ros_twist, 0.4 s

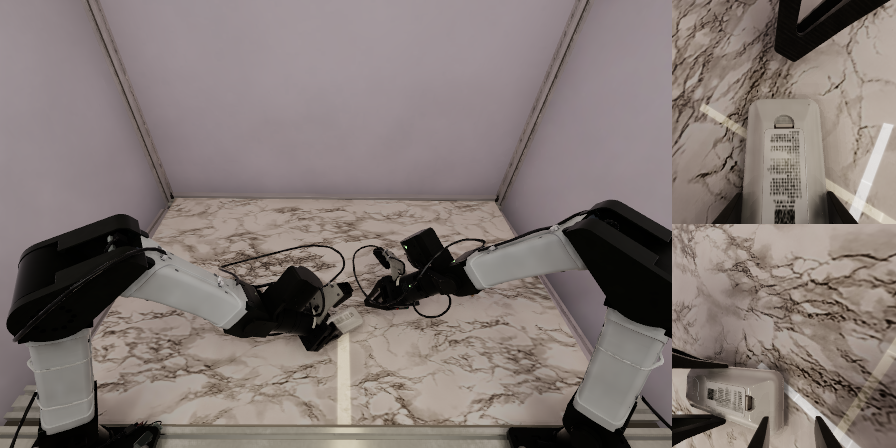R 285 -88 42, 19 67 -71, 43 -71 -56, 27. L 237 6 19, 34 -60 -73, -86 -52 2, 51. Camera -159 9 644, 77 -1 -64, 0 -100 2

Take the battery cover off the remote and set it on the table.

right_twist: {linear: {x: 0.000, y: 0.001, z: 0.000}, angular: {x: 0.00, y: -0.01, z: 0.00}}
right_gripper: {position: 0.026}
left_twist: {linear: {x: -0.001, y: 0.000, z: 0.000}, angular: {x: 0.00, y: 0.00, z: 0.00}}
left_gripper: {position: 0.009}
